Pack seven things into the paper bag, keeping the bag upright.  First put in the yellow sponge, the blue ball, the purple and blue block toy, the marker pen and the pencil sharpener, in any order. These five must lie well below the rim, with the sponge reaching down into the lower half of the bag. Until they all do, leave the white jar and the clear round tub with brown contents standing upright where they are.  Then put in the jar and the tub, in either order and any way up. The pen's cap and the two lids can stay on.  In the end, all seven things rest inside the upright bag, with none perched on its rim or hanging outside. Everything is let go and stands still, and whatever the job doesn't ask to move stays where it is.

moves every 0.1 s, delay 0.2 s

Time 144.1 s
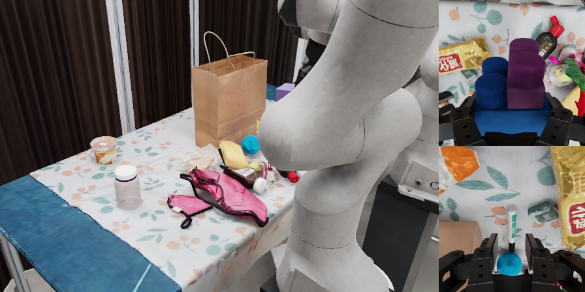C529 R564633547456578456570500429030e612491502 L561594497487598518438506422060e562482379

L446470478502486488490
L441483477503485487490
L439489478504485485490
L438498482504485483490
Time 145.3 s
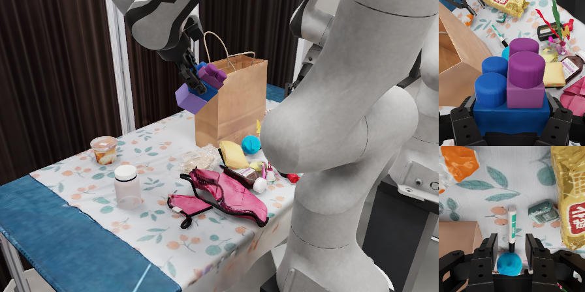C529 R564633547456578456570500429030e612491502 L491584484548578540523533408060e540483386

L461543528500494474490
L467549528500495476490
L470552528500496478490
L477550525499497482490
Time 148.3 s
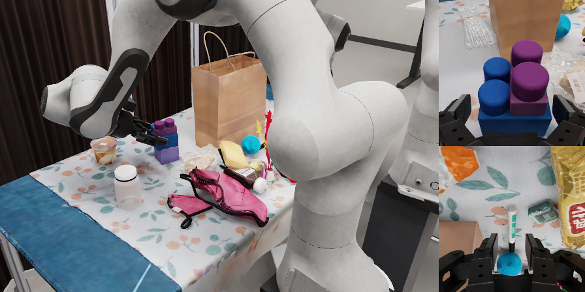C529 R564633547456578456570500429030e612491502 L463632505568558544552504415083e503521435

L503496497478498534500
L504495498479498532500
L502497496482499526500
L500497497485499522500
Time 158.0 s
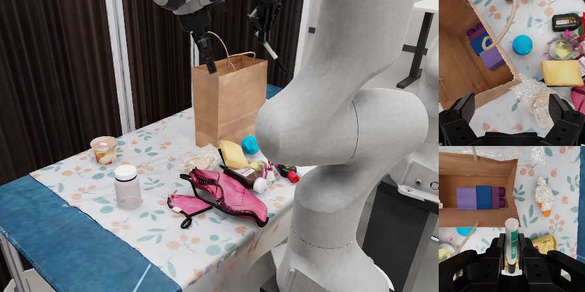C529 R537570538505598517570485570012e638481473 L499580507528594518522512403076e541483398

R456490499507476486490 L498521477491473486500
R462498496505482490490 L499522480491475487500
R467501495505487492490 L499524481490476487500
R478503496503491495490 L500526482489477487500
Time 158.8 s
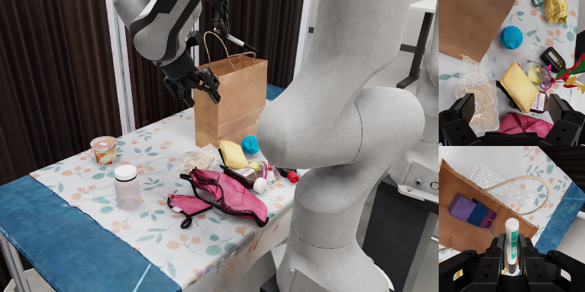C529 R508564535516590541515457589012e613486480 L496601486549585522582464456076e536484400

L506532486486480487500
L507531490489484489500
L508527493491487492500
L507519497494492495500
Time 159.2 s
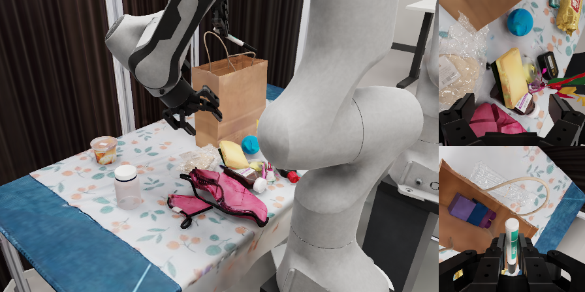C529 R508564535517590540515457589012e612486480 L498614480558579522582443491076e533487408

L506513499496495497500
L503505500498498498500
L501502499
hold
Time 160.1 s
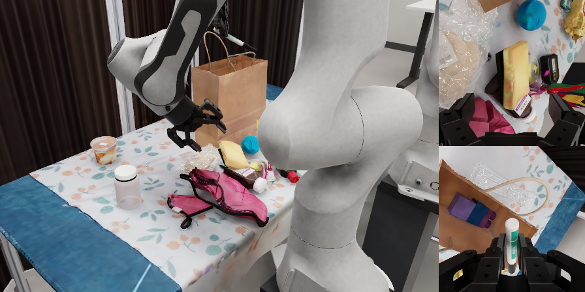C529 R508564535517590540515457589012e612486481 L501622478561576521577437505076e531489414

R498535506 L519523510499499500483
R501541507 L521526511499499500492
R506543504 L516522508
R507542501 L512516506
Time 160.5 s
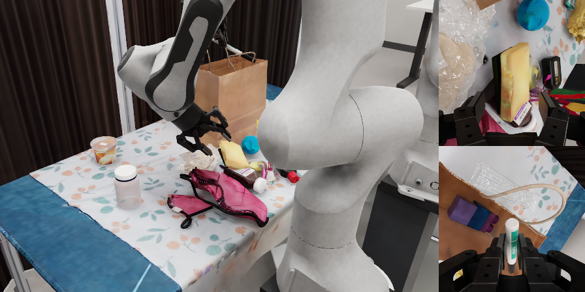C529 R508574537518590540515458589012e609487482 L507628481561576521577436507056e531491417

R507541500 L507509504
R506542502 L506507503
R505542505 L504506502
R504541505 L503505502
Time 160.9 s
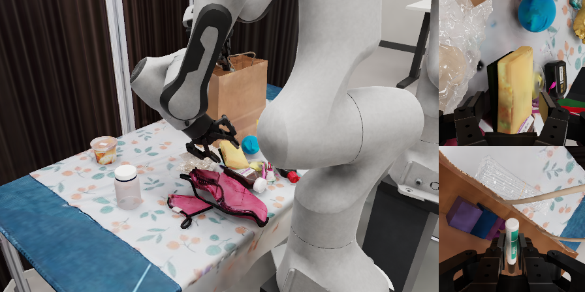C529 R511592537518590540515458589012e606489484 L511634483561576521577436507056e531493422

R502534504 L501502501
R502527503
R502517502
R502512501
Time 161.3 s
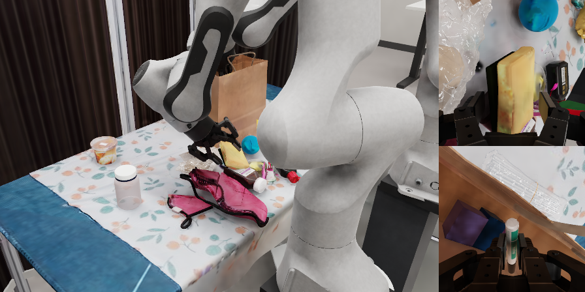C529 R512608539517590540515458589012e601491487 L512635483561576521577436507056e531494423

R501505500
hold
hold
hold
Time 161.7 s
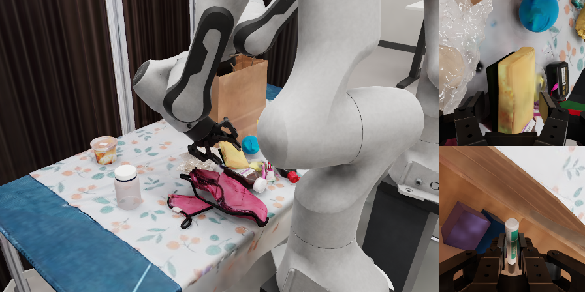C529 R513612539517590540515457589012e600493488 L512635483561576521577436507056e531494423

R500500501501500501516 L501500500500500500460
R500500500501500501516 L501500500500500500460
R500499500500500501516 L500500500500500500460
R500499499500500500508 L500499500500500500460
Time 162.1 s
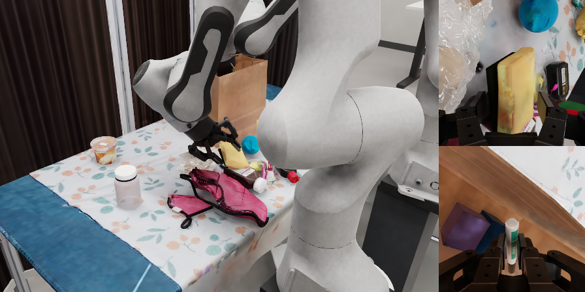C529 R513612539517590541515457589016e600492488 L512635484561576521577436507049e531494423

R500489499 L500499500500500500464
R499479497 L500499500500500500472
R498459494 L499500499499500500481
R497450492 L495505498499500502486
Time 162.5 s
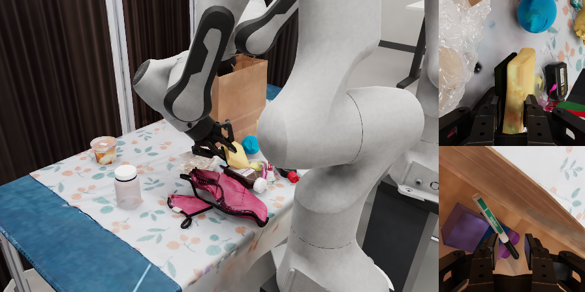C529 R513610539516590541515457589028e601492487 L513634484562576522576436507017e531494423

R497445492 L497493498499501501486
R496445494 L497481498499501501486
R509448503495500502500 L494458499496497502490
R522450510491500504500 L492442500493494502490
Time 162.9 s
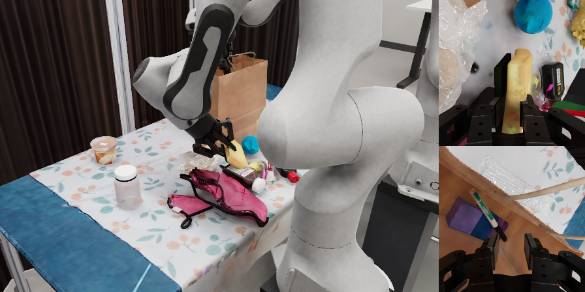C529 R511589536516590541515456589028e610487483 L513632484561576521577436507014e532492420

R546471519486500506500 L483436501486489504490
R559490519484500507500 L476439503481484506490
R563517509485500507500 L473443510479481508490
R559528500488499508500 L476443516480479509490
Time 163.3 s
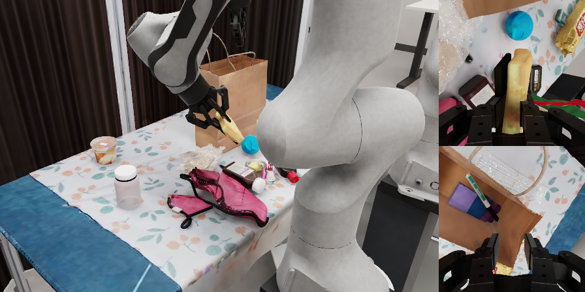C529 R524571542511596527518471594028e624483479 L507609485555582518577442527014e536485404

R548541490491499506500 L478446523482478509490
R542547490494500506500 L480447528484478510490
R532549491495501504500 L486450536485477510490
R526548491496500504500 L489452541486476510490
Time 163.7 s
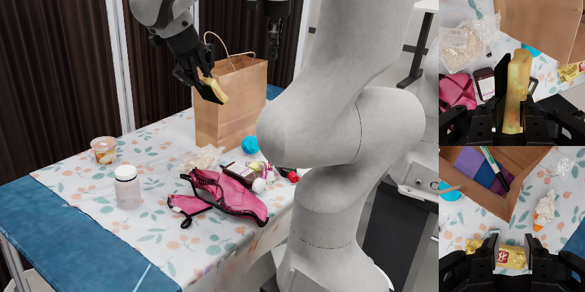C529 R547584542502599511520489597028e640481474 L496586492540591510568463564014e539483398

R521547492497500503500 L500460548488475510490
R520549493497501502500 L507465550490474511490
R517551493497501501500 L522480549492474511490
R514551494 L530491546493475511490
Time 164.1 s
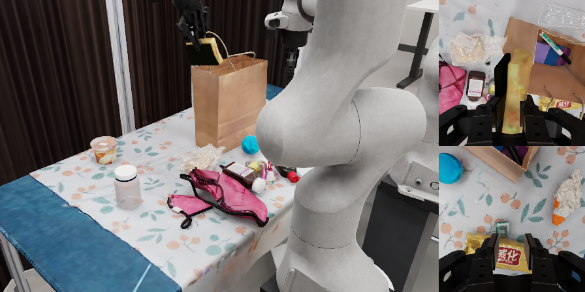C529 R559605538498600505521496598028e641481475 L494567510523597505542485589014e540485405

R509545495498500500500 L530504535495480509490
R506539495 L526507528497485507490
R501524499499500499500 L516506515498490504490
R500516500 L510504509499494503490
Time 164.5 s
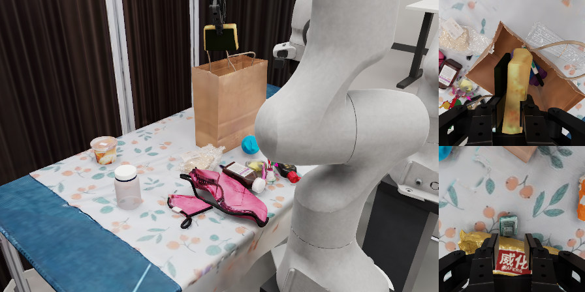C529 R565625535499600501522499598028e631482481 L507564528508600502512497599014e542487414

R499506500 L504501504499497502490
R498502501
hold
hold
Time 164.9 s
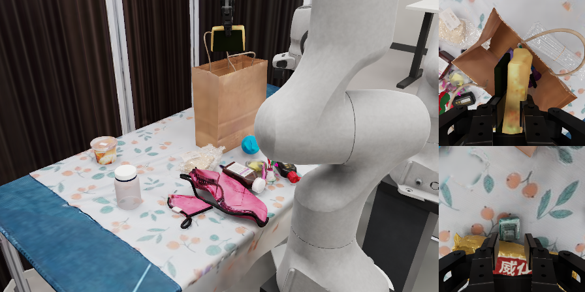C529 R566631534500600501522499598028e625483485 L511565531504600501505499600014e543488416

hold
hold
hold
hold
hold
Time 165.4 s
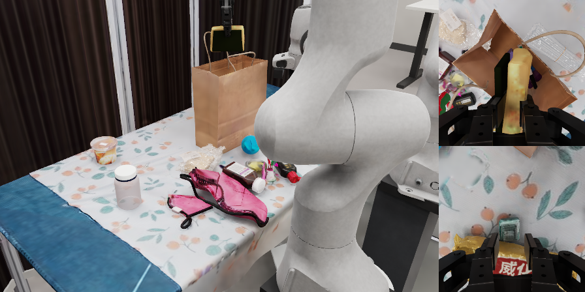C529 R565631534499600501522499598028e625483485 L511565531504600501504499600014e543488417

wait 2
R500510500499501500518 L501505499498496498490
R499519500499501500518 L502511497495491497490
R499530500499501500515 L501521499496492498490
R498533500500501500507 L499526502498494500490
R499528500 L499529502500496500490
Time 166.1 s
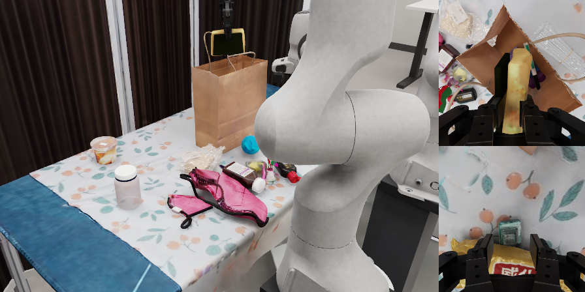C529 R566636534500600500523500597042e620485488 L511568530506600497497504600013e543489418

R499521501 L499529501500498500490
R499512501 L498529501501500501490
R499508501 L498529501
R499506500 L499529500501505501490
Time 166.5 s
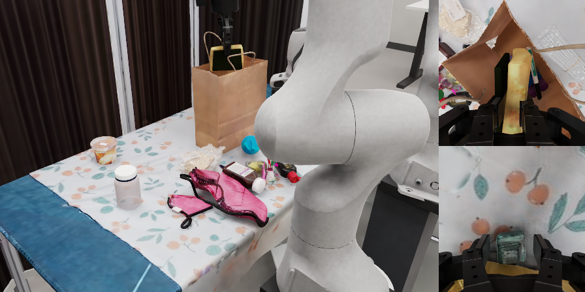C529 R565647534500600500524500597046e609490493 L510580531506600495492505600013e543491422

R500505500 L499529500501507502490
R501502501 L499528500501509502490
L500528498501511502490
L500528497500513502490
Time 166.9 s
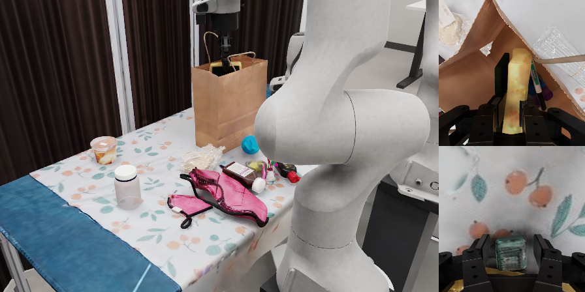C529 R565649534500600500524500597046e606491495 L510593531504600496499504600013e543493425

L499529496500514502490
L499529497500513502490
L497529497500510502490
L497527498499507502490
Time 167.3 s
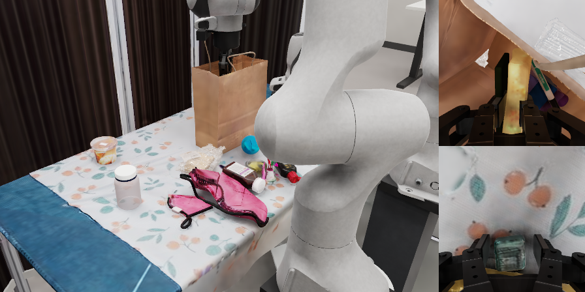C529 R565649534500600500524500597046e606491495 L510605530500600495518505598013e542494428

L497525499498504501490
L498518499
L498512500499501501490
L499504500
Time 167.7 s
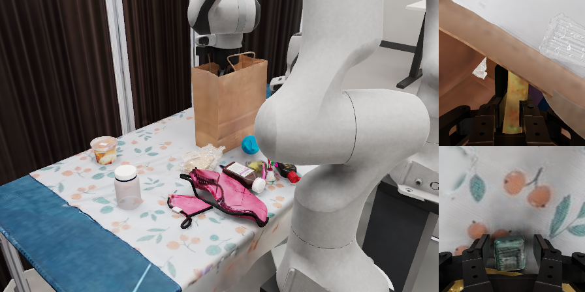C529 R565649534500600500524500597046e606491495 L509616529497600493527508596013e542497432

hold
hold
hold
hold
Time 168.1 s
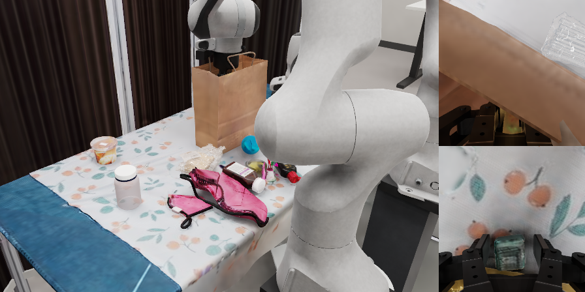C529 R565649534500600500524500597046e606491495 L508618529497600492527509596013e542498433

hold
hold
hold
hold
R500500500500500500460 L500499499500500500528
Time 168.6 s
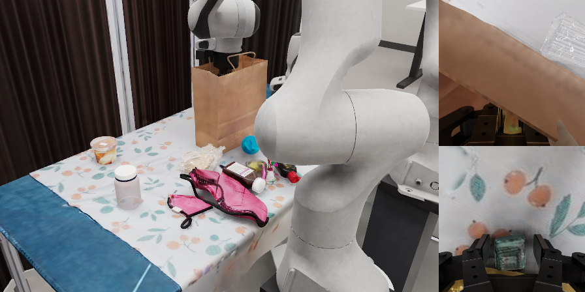C529 R565649534500600500524500597046e606491495 L508618529497600492527509596012e542498433

R500500500500500500460 L500499499500500500528
R500499500500500500460 L500499500500501500528
R500499500500500500466 L500499500500501500519
R503489500500500500470 L501488500500500500511
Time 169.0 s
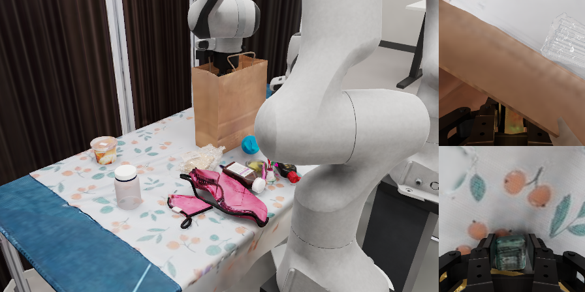C529 R565649534500600500524500597032e607491495 L508618528497600492527509596024e542498433

R506478500500500500470 L502476500
R512457500500500500470 L503457501
R515444499 L503447502
R505434503501503499490 L503443503
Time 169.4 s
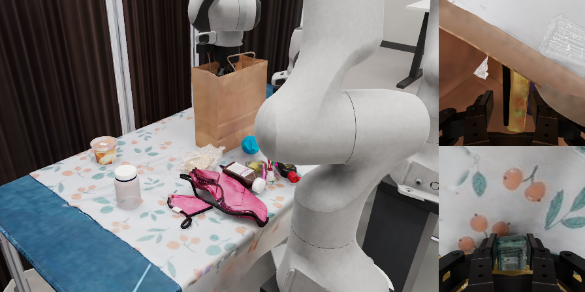C529 R567643535499600500523500597030e614488491 L509611529497600493528508596039e542496430

R493431506502506499490 L503444503
R480433509502507498490 L493447495500501500500
R476436509502507498490 L484448486
R471438510502508498490 L467469464501502499500
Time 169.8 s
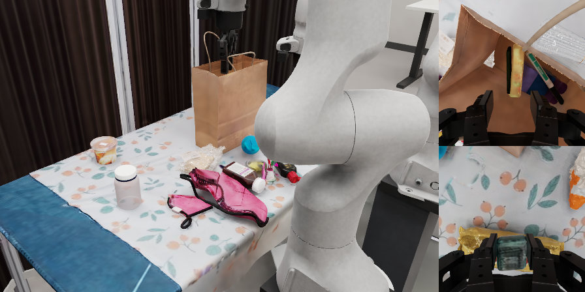C529 R567615536499600502529498596030e638481477 L510587530496600493528508596039e543491422

R469439511503509497490 L458490451501503498500
R462443510503510497490 L454512443502503498500
R456446511504510497490 L457515445503503499500
R445461510504512497490 L461518447502503500500
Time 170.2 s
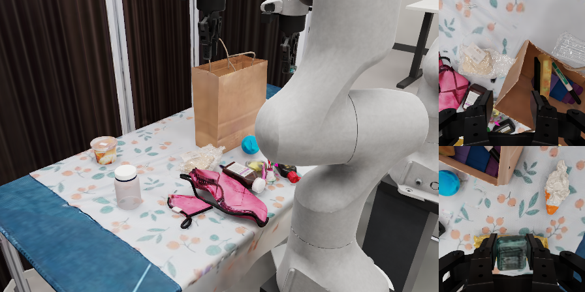C529 R554589540502600506540494591030e642481473 L496576514498600494530507595039e542486410

R438471510505514497490 L461521447502503500500
R435489499506514497490 L462524451502503500500
R438498490507513498490 L465523453
R453507482506511499490 L469523457501502500500
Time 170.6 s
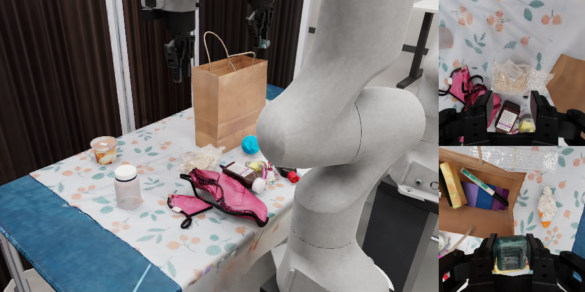C529 R531573543506599512556487582030e630482478 L478584491499600497533504594039e540483398

R465509482505509499490 L469523459
R481508487503507499490 L470524460501502499500
R487506490502504500490 L470525460
R495503496 L470528463502502500500
